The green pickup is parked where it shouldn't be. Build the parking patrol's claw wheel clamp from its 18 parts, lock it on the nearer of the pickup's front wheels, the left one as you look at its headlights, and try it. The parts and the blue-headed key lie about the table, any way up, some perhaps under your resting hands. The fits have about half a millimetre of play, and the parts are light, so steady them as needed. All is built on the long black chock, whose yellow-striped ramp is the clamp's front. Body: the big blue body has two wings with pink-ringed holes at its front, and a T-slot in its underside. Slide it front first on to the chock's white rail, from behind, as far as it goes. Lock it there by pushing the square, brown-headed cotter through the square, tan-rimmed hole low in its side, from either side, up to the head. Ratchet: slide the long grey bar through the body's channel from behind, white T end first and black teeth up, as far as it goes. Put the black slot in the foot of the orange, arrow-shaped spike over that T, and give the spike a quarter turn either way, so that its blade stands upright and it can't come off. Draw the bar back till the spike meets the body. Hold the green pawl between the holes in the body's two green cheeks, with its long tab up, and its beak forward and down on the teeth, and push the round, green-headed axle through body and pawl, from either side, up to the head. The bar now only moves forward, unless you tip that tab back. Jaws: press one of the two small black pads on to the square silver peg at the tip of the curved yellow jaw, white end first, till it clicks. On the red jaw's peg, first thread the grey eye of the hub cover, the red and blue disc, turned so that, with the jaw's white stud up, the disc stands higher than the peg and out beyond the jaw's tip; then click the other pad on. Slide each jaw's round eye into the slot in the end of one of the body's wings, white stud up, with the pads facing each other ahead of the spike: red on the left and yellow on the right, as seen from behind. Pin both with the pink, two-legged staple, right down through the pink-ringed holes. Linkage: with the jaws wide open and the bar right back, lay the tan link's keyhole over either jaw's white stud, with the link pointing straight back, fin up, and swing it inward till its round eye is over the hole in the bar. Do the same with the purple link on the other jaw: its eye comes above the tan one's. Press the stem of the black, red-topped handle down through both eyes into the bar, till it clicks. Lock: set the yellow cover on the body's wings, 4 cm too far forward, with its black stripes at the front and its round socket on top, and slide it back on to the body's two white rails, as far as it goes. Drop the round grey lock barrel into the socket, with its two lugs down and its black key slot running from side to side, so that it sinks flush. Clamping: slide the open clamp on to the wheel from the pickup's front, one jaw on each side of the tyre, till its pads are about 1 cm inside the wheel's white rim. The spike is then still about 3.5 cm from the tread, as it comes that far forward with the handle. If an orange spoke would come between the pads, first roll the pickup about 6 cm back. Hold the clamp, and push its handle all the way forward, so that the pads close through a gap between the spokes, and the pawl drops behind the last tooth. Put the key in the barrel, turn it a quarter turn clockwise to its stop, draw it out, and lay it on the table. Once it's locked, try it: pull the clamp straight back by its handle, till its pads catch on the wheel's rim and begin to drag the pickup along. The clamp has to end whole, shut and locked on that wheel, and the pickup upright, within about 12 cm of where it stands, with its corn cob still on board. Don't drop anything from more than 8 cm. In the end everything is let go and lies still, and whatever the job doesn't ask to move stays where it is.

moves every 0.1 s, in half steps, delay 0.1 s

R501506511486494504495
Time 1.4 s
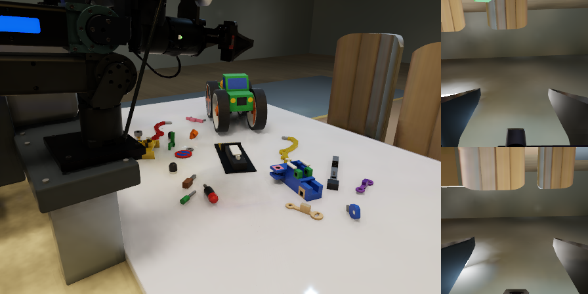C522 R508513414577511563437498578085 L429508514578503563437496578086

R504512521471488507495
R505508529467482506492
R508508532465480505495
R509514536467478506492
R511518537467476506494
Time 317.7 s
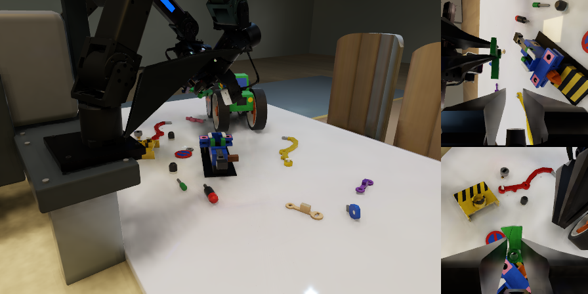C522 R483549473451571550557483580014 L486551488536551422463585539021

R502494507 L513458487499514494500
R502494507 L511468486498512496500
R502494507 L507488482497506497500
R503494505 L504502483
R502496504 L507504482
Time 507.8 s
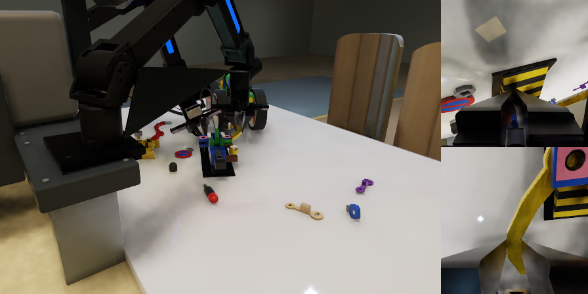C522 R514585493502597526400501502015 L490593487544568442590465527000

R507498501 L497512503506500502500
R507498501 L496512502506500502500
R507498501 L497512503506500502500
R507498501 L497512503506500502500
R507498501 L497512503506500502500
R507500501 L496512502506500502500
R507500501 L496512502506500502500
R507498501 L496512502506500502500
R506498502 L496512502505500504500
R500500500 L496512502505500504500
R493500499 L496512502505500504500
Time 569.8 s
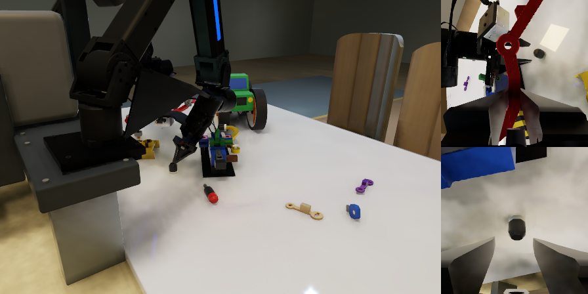C522 R471589448451587507489501401041 L461565476548549427434575508015

R497500495
R494510495
R491520495
R490522497
R491518498
R493514499
R490512500
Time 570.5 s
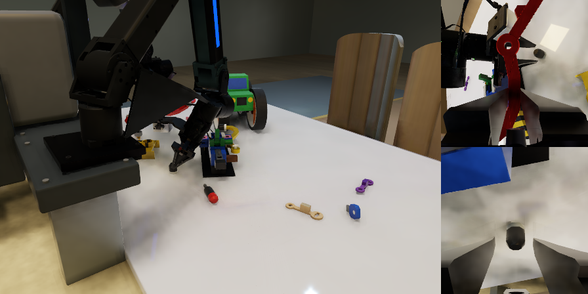C522 R470593448451587506489501401041 L461565476548549427434575508015

R490512500
R488512498
R491510498
R494504498
R495500496
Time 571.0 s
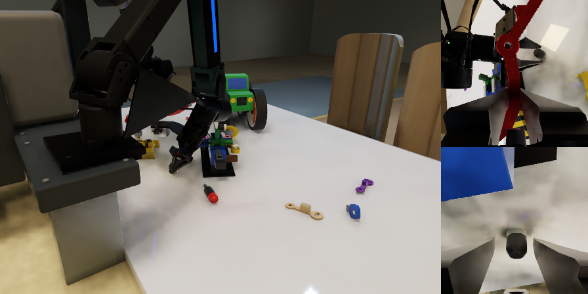C522 R469596448451587506489501401041 L461565476548549427434575508015

R495498496499500502468
R495498496499500502468
R495498496499500502482
R495500496499502502489
R495498496499502502489
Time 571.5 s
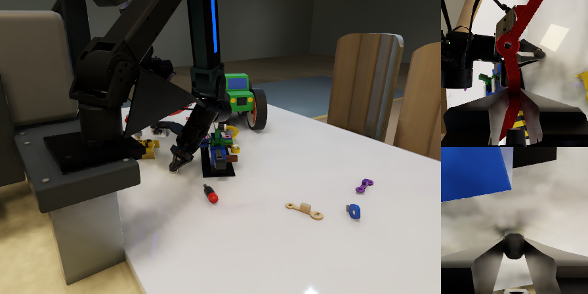C522 R468596448451587506489501401021 L461565476548549427434575508015

R497498497499500502489
R498500496
R498500496
R498500496
R498498496
R498498496
R497500495
R498500496
R498498496
R498498496
R497500495
R497500495
R498500496
R498498496
R498470499
R500442500
R500406500500500500490
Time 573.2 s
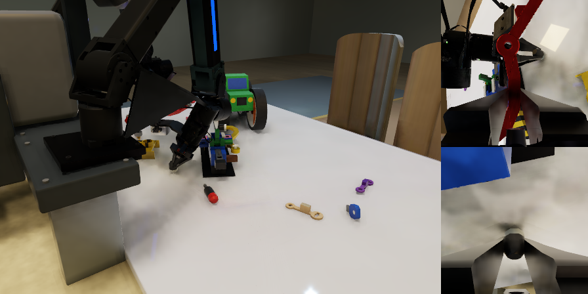C522 R469593448451587506489501401021 L461565476548549427434575508015

R498388499
R498404509497518503490
R502428520497534507490
R505454529497542510490
R505466535498544512490
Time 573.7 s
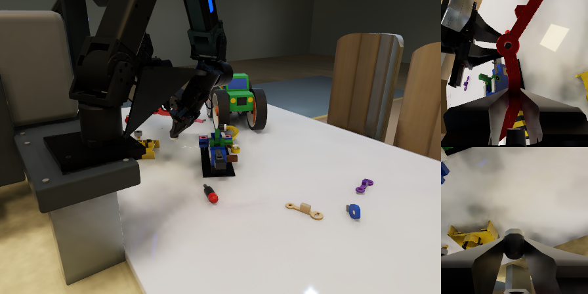C522 R470573452451586513477502403021 L461565476548549427434575508015

R509476540501544511490
R512478546503546513490
R512482546501546514490
R512482546503544515490
R512480546505542517490
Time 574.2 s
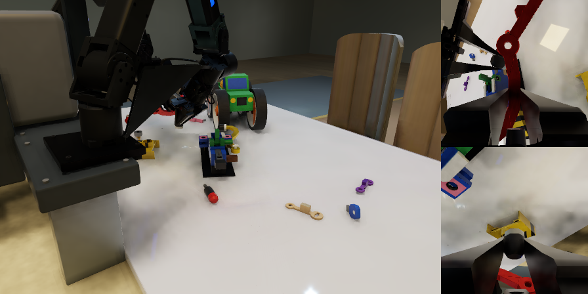C522 R472569461452583529446498416021 L461565476548549427434575508015

R513478544505542517490
R513476544505542519490
R515474545505542522490
R515470545505540525490
R514468543505538525490
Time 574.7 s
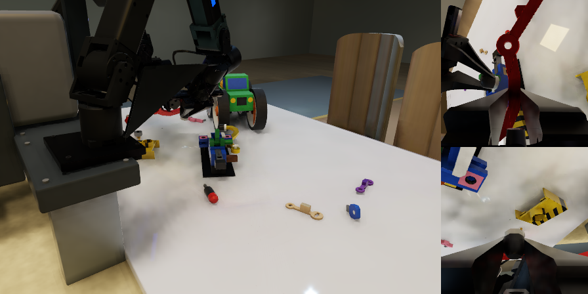C522 R475565470453576545422489438021 L461565476548549427434575508015

R514466543505538525490
R516466541507536526490
R516462541506534528490
R515460538506534531490
R515458538506532531490
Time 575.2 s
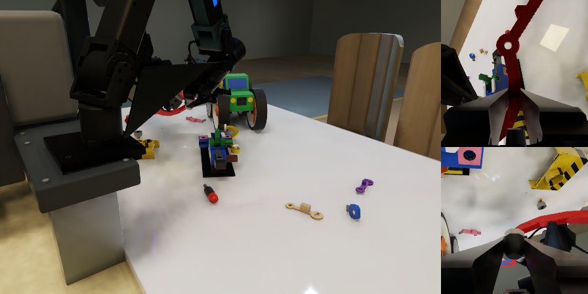C522 R478560478454566560412472462021 L461565476548549427434575508015

R515456538508530532490
R509470530505522525490
R503482525506516518490
R498494522504512514490
R495498519504510511490
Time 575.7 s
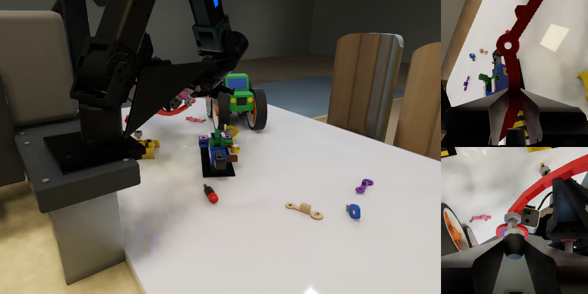C522 R480554485454555569413456478021 L461565476548549427434575508015

R497494513503506505490
R501492508
R503494505
R503494505
R503494505
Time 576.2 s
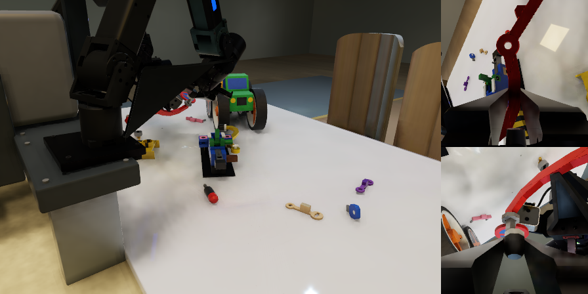C522 R479555486454554571414452481021 L461565476548549427434575508015

R503494505
R503494505
R503494505
R503494505
R503494505
R502496504
R502496501
R502498501
hold
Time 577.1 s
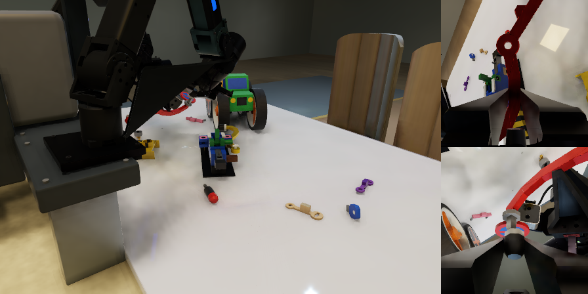C522 R479554486455553572414453481021 L461565476548549427434575508015

R502502504
R502508507500498497490
R502506507
hold
hold
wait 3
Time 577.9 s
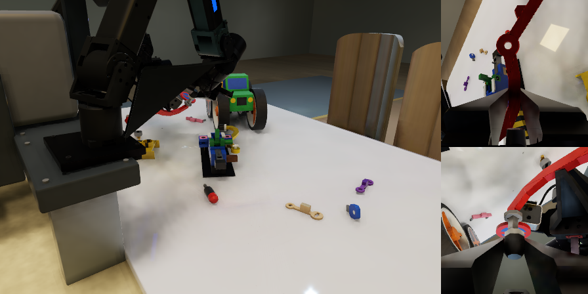C522 R479555487454553571414453480021 L461565476548549427434575508015

hold
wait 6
R499502502
R499506502500500497490
R497508503
R496506505
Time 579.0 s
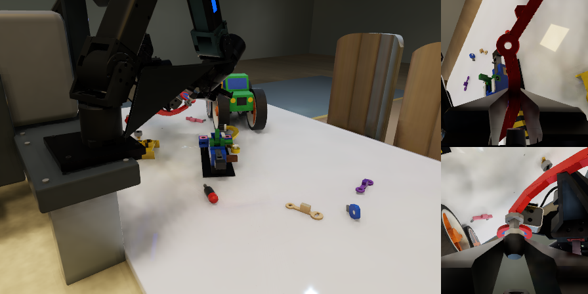C522 R479556487455554571413454480021 L461565476548549427434575508015

R496506505
R495508503
R496506502
hold
hold
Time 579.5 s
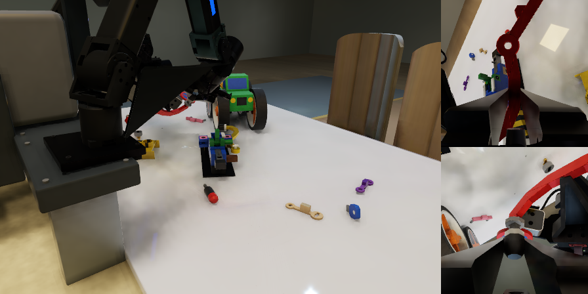C522 R478557488455554571413455480021 L461565476548550428434575507015

hold
R497506503502502504490
R493510505505500507490
R495508503503500505490
R496506502500500497490 L501494496
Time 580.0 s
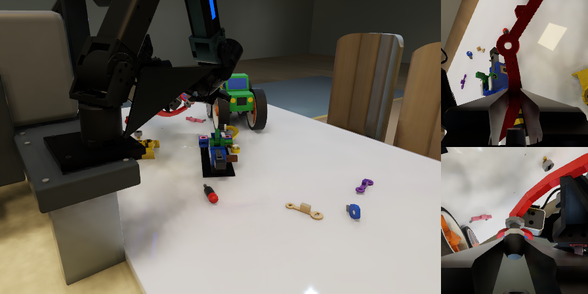C522 R478558489455552572414453480021 L461566477548551428432573508015

R496506502498502490490 L504492495
R495506503493500492490 L504492495
R497504503490496497490 L503494497
R500502503496496505490 L503498500
R499502502504496508490
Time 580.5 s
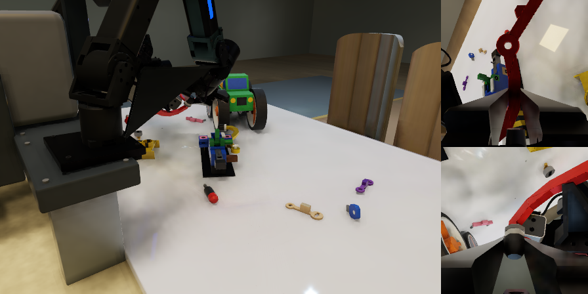C522 R476560489455556569413454481021 L461566476548550428434574507015

R499502502509502505490
R499502502510506498490
R500500503504504495490
R500500503495498496490
R500500503494498498490 L503496500
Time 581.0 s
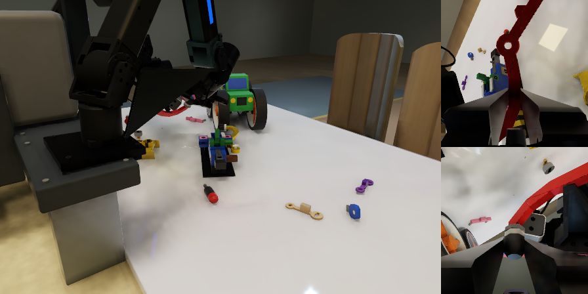C522 R476561489455553572414454480021 L461566476548550428433574507015

L501496498
L501496498
L501496498
L501496498
L501496498
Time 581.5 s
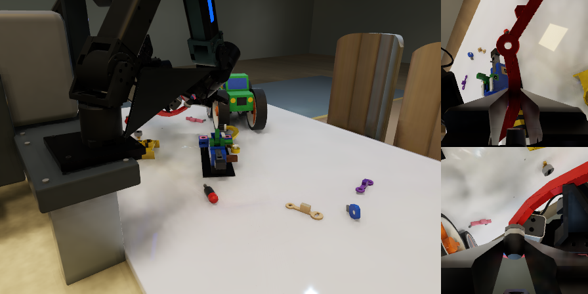C522 R476561489454554571414453480021 L461566476548550428433574507015

L501496498
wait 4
R497504503
R495508503502498501490
R499502502
R501498498
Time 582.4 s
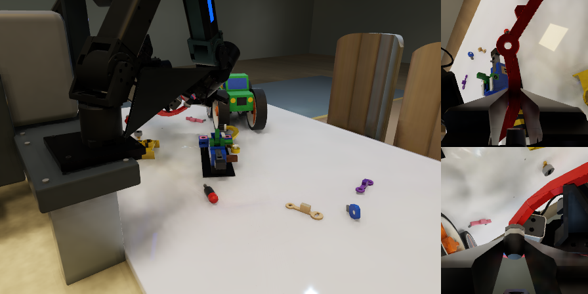C522 R476561490454554571414454480021 L461566477548550428433574507015

R505494497 L503496497
R507490495 L503498497
R505492497
R504496498
R503496500
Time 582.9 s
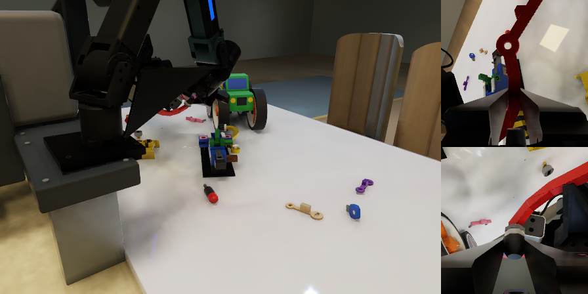C522 R476560489454555570414454480021 L461565476548549427434575507015

R503496500
R503496500
R503496500
R503496500
hold
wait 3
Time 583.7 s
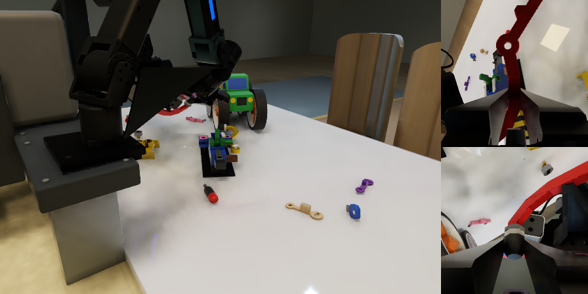C522 R477560489454554570414453479021 L461565476548549427435575508015

R500500500500500500514
R502500501500500500511
R500500500500500500507 L497504503
L494510511505496507490
L495510509505496507490
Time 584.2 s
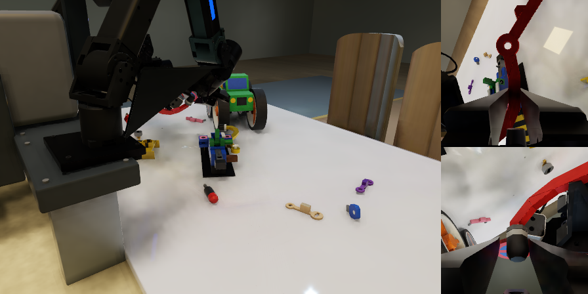C522 R477559489454554570414454479031 L462564475548546426436577507015

L495510509505496507490
L498510512506496505490
L500510510506496505490
L500510510506496505490
L498510512505498507490
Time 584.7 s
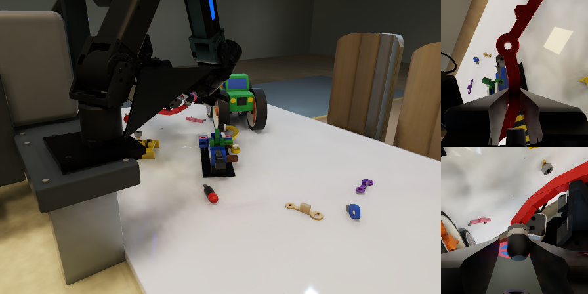C522 R477559489454554570414454479031 L461564475548546426436577506015

L498508512505498507490
L497510510505498507490
L497510507505496507490
L497510507506496505490
L498510509505496507490
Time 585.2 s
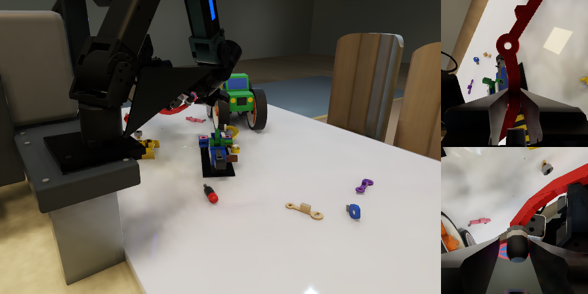C522 R477559489454554570414454479031 L461564475548546426436577506015

L500510510506498505490
L500510510506498505490
L498510509505498507490
L498510509505496507490
L495510509505496507490
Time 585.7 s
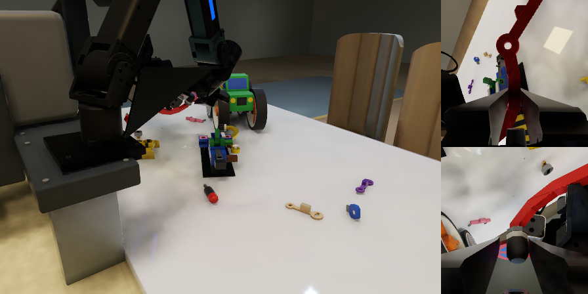C522 R477560489454554570414454479031 L462564475548546426436577507015

L495510509505496507490
L498510509506498505490
L500510510506498505490
L500510510506498505490
L498510509505496507490
L497510510505496507490
